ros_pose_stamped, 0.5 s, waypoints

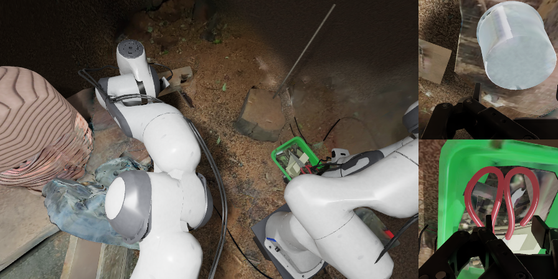R 96 -630 140, 18 -1 -98, -14 99 -4, 50. L 769 -29 443, 35 12 -93, -31 95 0, 87. Camera 116 -2 1186, 37 -23 -90, -52 -85 0
right_pose: {position: {x: 0.0964, y: -0.6299, z: 0.1396}, orientation: {x: -0.071, y: 0.993, z: -0.011, w: 0.091}}
right_gripper: {position: 0.0502}
left_pose: {position: {x: 0.7691, y: -0.0289, z: 0.4434}, orientation: {x: -0.152, y: 0.970, z: 0.030, w: 0.186}}
left_gripper: {position: 0.0872}

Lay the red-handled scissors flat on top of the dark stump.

right_pose: {position: {x: 0.1064, y: -0.6333, z: 0.0711}, orientation: {x: -0.085, y: 0.992, z: -0.016, w: 0.094}}
left_pose: {position: {x: 0.6934, y: -0.0225, z: 0.4576}, orientation: {x: 0.012, y: 0.993, z: 0.036, w: 0.114}}
left_gripper: {position: 0.0737}
